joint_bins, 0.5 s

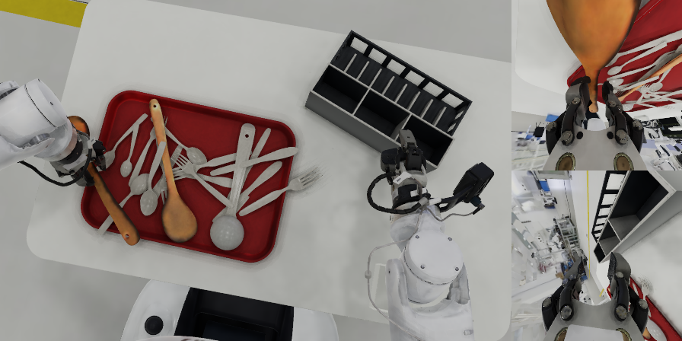R joints -96 -69 80 -111 21 31 -8, 467 -221 174, 87 13 -48, -47 -8 -88, 45. L joints 24 -29 8 -89 -57 51 -25, 316 333 67, -12 -13 -98, 73 -69 1, 20. Camera 227 -11 998, 16 4 -99, 22 -98 0

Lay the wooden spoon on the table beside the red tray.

149 107 104 135 127 182 113 96 98 115 174 155 200 69 65 0
